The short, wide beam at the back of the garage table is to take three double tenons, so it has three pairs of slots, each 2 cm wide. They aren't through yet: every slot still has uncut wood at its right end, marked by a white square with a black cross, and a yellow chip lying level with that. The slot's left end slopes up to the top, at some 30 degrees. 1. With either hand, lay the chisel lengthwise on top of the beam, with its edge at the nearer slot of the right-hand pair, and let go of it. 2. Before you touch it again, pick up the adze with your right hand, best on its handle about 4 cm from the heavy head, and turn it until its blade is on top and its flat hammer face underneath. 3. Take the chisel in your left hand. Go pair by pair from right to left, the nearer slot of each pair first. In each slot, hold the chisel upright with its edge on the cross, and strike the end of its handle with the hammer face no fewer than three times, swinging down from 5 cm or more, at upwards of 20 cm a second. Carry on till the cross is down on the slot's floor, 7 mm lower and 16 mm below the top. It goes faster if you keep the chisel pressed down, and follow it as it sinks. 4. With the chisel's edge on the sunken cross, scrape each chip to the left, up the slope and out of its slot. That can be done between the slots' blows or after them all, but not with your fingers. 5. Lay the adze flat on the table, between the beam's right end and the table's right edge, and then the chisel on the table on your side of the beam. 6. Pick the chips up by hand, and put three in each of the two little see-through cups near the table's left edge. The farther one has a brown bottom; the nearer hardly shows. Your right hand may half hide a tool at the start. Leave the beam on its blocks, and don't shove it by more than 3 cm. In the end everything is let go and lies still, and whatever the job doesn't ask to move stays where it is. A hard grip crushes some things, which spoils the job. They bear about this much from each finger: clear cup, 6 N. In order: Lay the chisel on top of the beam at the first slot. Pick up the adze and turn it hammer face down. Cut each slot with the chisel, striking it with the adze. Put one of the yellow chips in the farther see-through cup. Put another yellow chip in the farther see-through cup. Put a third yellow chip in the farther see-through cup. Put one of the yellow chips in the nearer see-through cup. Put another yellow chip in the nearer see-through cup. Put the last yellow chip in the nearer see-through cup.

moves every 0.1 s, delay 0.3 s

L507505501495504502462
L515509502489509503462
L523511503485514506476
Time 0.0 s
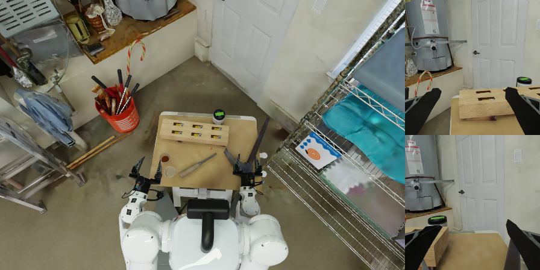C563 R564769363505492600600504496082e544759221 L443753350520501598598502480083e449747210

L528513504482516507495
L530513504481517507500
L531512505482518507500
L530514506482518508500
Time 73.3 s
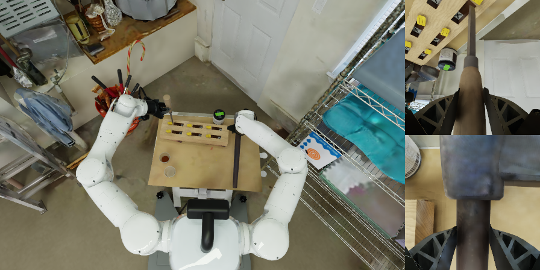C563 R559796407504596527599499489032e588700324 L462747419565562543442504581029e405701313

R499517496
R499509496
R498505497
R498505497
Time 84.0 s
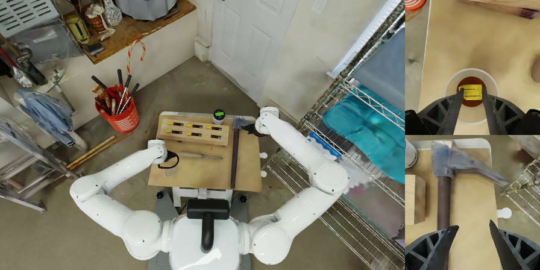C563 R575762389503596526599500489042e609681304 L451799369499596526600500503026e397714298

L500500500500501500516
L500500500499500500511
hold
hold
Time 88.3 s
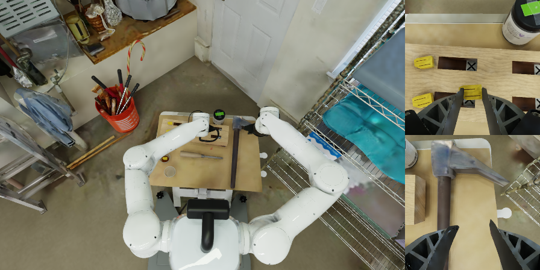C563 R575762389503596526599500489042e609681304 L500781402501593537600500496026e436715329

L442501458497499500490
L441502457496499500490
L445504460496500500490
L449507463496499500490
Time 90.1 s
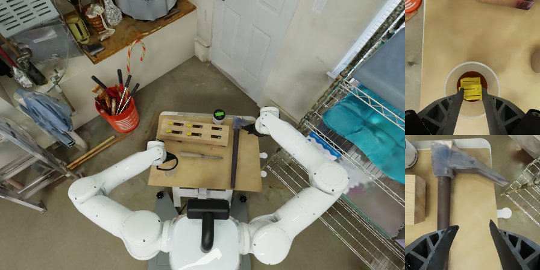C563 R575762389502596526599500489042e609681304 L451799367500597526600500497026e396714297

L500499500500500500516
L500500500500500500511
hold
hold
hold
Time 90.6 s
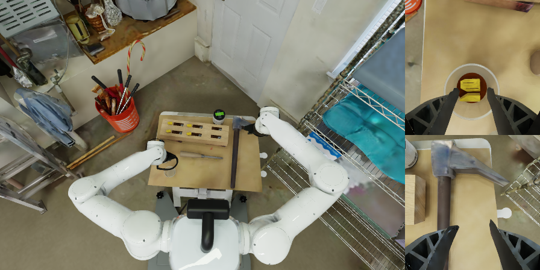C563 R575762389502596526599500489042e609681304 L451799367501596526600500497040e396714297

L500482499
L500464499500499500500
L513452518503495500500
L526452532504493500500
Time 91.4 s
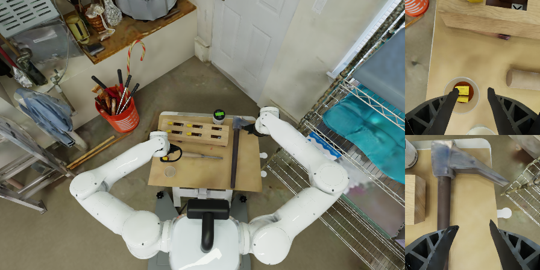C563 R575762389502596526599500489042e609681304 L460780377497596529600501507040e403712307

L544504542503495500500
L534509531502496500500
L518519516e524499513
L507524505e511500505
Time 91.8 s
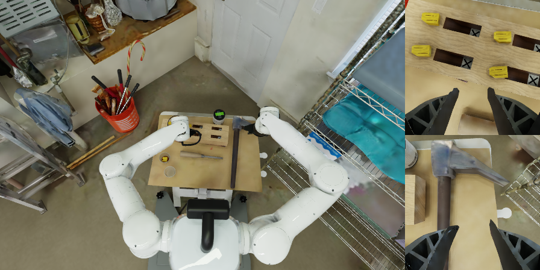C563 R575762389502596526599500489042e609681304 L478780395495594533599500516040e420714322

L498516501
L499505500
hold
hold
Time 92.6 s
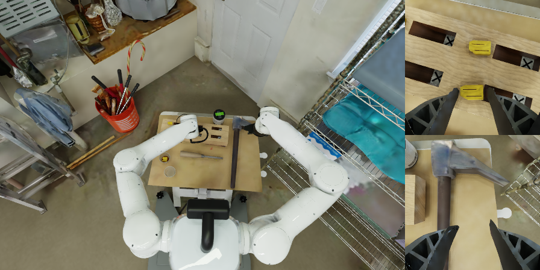C563 R575762389502596526599500489042e609681304 L485788401494594533598500518034e430715327

L500500500500500500484
L500500500500500500484
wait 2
L496486496
L492472492
L474478476499503500490
L458492459497505499490
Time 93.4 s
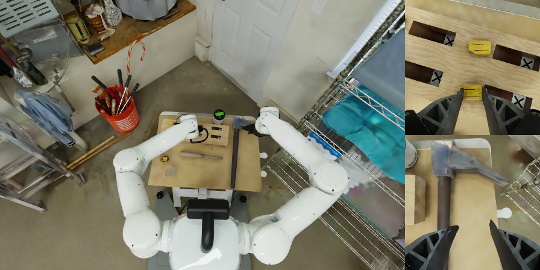C563 R575762389502596526599500489042e609681304 L485787400494594533598500518026e428715326

L446502450496504500490
L447503450496504500490e447487454
L451507452496504499490e455487453
L453508456497504500490
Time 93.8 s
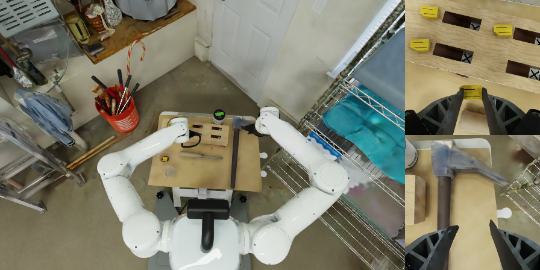C563 R575762389502596526599500489042e609681304 L473781389496595531599500513026e415712319

L466519469
L479530480498501500490
L491537488
L496537495
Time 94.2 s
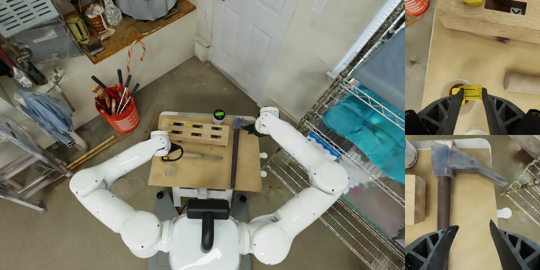C563 R575762389502596526599500489042e609681304 L453785371498596528600500506026e398709302

L499523497
L500508497
hold
hold
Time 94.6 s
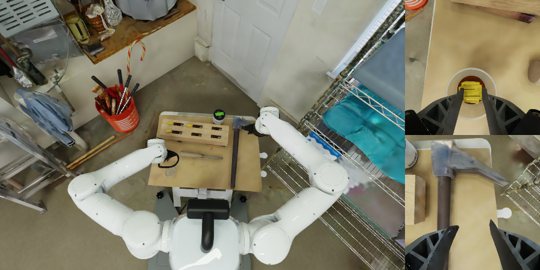C563 R575762389502596526599500489042e609681304 L451798368499597525600500505026e396711299

hold
L500500501501500500515
L500500501501500500515
L500500500500500500512
hold
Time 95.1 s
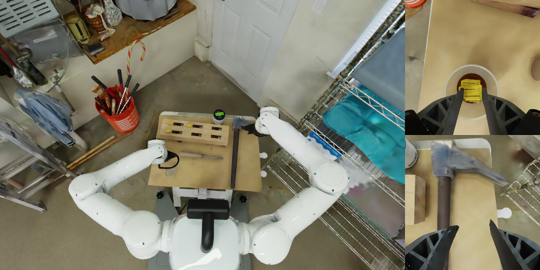C563 R575762389502596526599500489042e609681304 L451798368499597526600500506027e396711299

hold
hold
hold
L500483500
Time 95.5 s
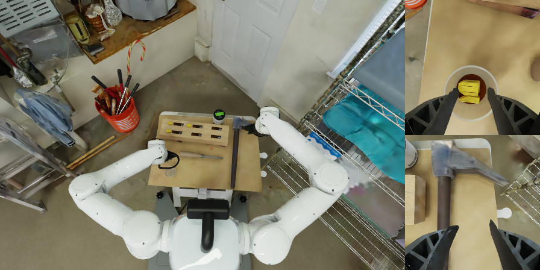C563 R575762389502596526599500489042e609681304 L451798368499597526600500505040e396711299

L500465500
L511454518503500500500
L520453533504499500500
L534470548504500500500
L540487557504500500500
L544497557503501500500
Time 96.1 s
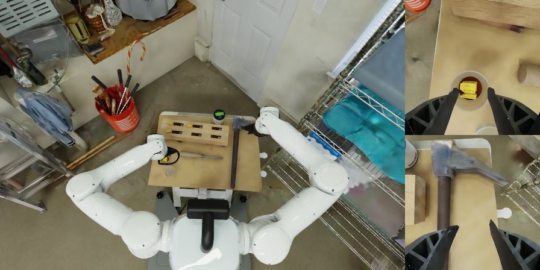C563 R575762389502596526599500489042e609681304 L453785371498596526600501507040e398709302

L543498558
L542499557503500500500
L542498556503500500500
L534504542
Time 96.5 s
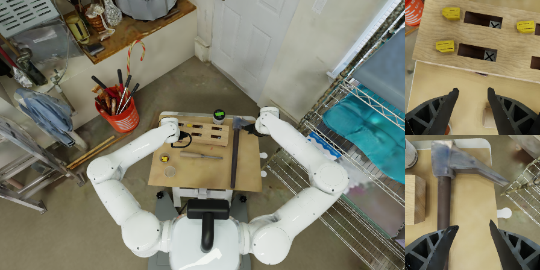C563 R575762389502596526599500489042e609681304 L470780396498595531600500507040e416709319

L526509531502500500500
L513518516
L506525504
L500518499e505512499
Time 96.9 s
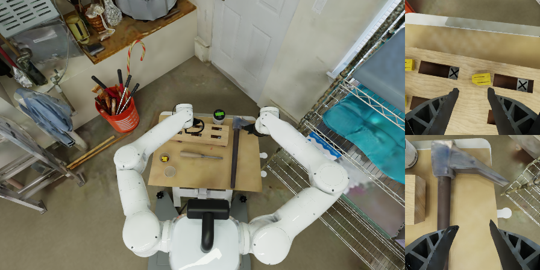C563 R575762389502596526599500489042e609681304 L484781414498594534600500508040e434711329

L500507498e502508499
hold
hold
hold
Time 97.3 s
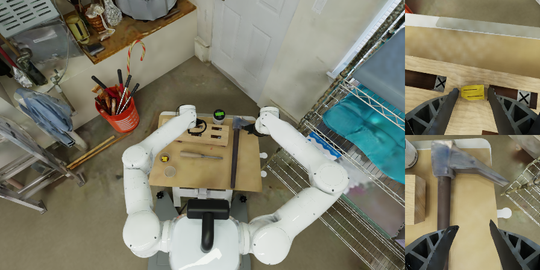C563 R575762389502596526599500489042e609681304 L485787415498594534600500507040e438714330

hold
L501500500500500500469
L501500500500500500469
L500500500500500500482
L500500500500500500484
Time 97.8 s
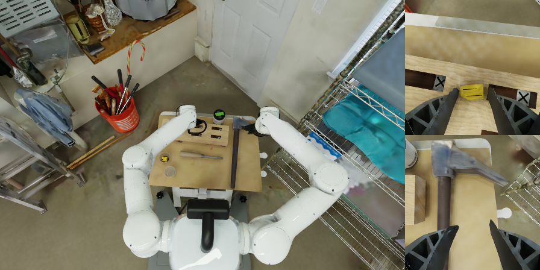C563 R575762389502596526599500489042e609681304 L485787415498594534600500507034e438714330

L500500500500500500484
L500500500500500500484
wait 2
L498487495
L496473490
L488477469499501500490
L481490448
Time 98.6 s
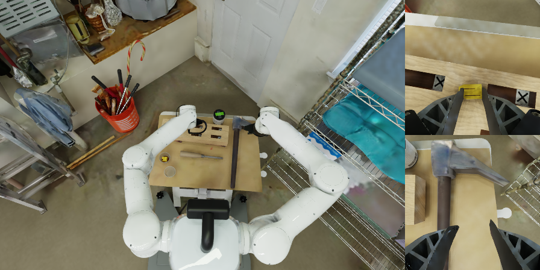C563 R575762389502596526599500489042e609681304 L485787414497594534600500507026e437714330

L476501437498501499490
L476504435497502499490
L475504436497502500490
L476504435497502500490
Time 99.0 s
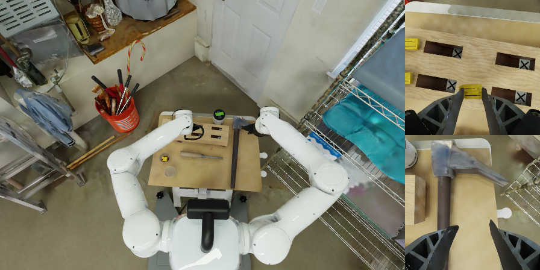C563 R575762389502596526599500489042e609681304 L480780399498594533600500506026e423712324

L476504434497501500490
L476504434497501500490
L478508440497501500490
L480512446
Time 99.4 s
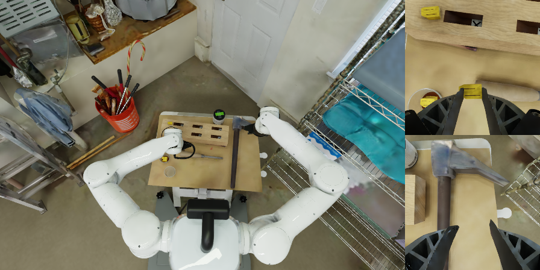C563 R575762389502596526599500489042e609681304 L470781373499595530600500503026e405711310

L486523463498500500490
L492532478
L496536489
L498537494
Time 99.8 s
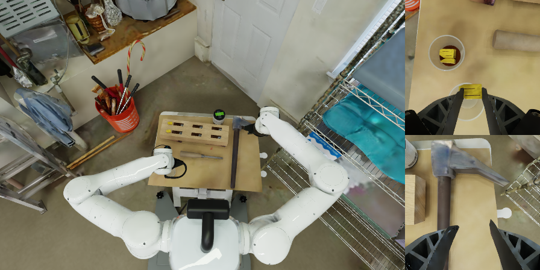C563 R575762389502596526599500489042e609681304 L462785352499596528600500502026e394710296

L500523496
L501508496
hold
hold
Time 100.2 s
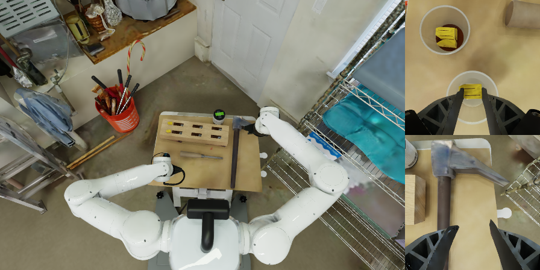C563 R575762389502596526599500489042e609681304 L460799348499596526600501502026e394713294

L501501500500500499516
L501501500500500499516
L500500500500500500512
hold
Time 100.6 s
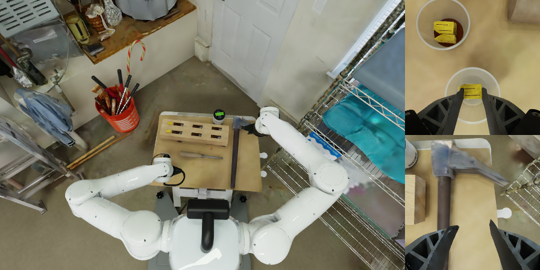C563 R575762389502596526599500489042e609681304 L460799348499597526600500502027e394713294

hold
hold
hold
L500483500
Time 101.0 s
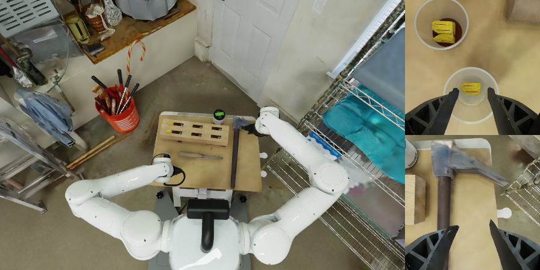C563 R575762389502596526599500489042e609681304 L460799348500597526600500502040e393712294

L500466500
L498453520503500500500
L496451538504499500500
L494468558504499500500
L494486569504499500500
L493496570503498500500
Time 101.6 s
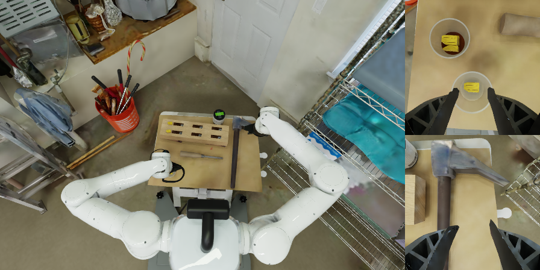C563 R575762389502596526599500489042e609681304 L459786351499597526600500502040e393710294

L494497571503499500500
L494498569503499500500
L495498568503499500500
L496504552e525510524
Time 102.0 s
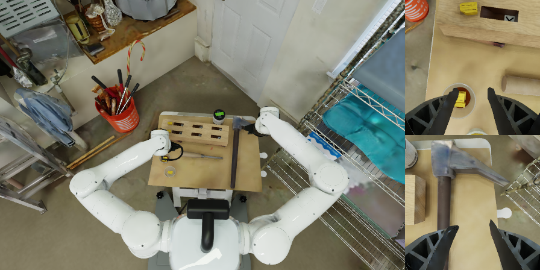C563 R575762389502596526599500489042e609681304 L457780378498595530600501503040e400709305

L498510538502499500500e521511518
L501520518
L502525505
L501517499
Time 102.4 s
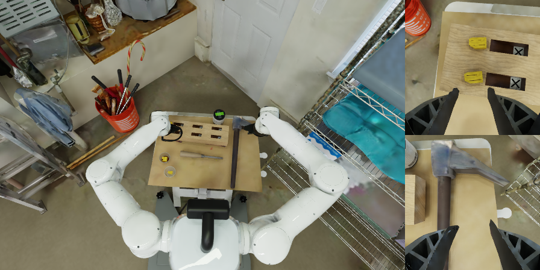C563 R575762389502596526599500489042e609681304 L454781404498594534600500505040e410712315

L501507498
hold
hold
hold
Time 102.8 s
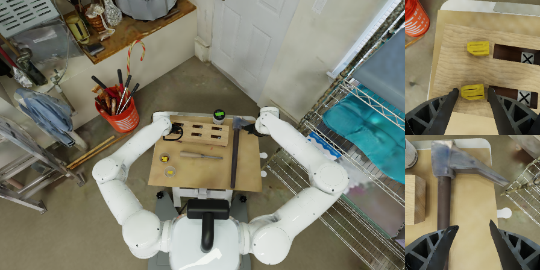C563 R575762389502596526599500489042e609681304 L455788405498594534600501505040e413715317

hold
L500500500500500499469
L500500500500500499469
L499500500500500500482
L499500500500500500484
L499500500500500500484
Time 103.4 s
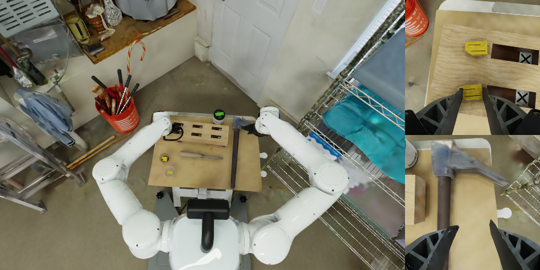C563 R575762389502596526599500489042e609681304 L455788405498594534600500505027e413715317

L500500500500500500484
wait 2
L501486494
L501472489
L505477466499501500490
L507491444498502500490
L507502431497502500490
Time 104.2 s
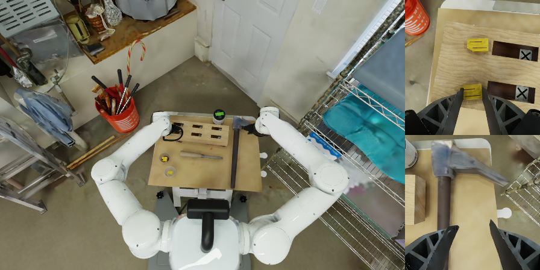C563 R575762389502596526599500489042e609681304 L455785403498594533600500505026e411714315

L506505430497502500490
L507505430496502500490
L506505429496502500490
L506508435497502500490
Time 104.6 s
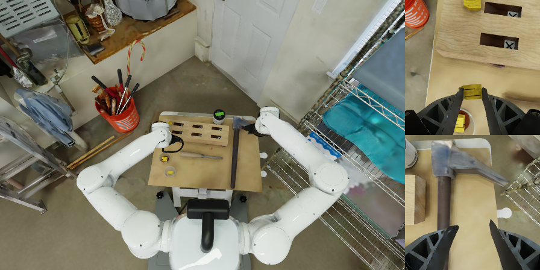C563 R575762389502596526599500489042e609681304 L458781378499595531600500503026e400711305

L506512440497501500490
L503523459
L502532475498501500490
L501537487
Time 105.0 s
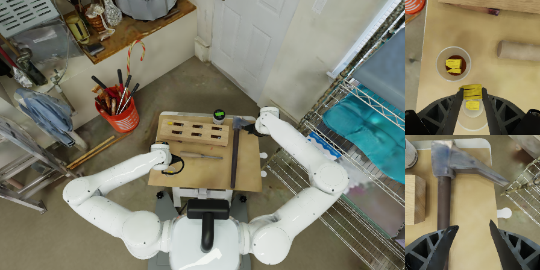C563 R575762389502596526599500489042e609681304 L460783352500596528600500501026e394710295

L501537493
L500523496
L501509496
hold
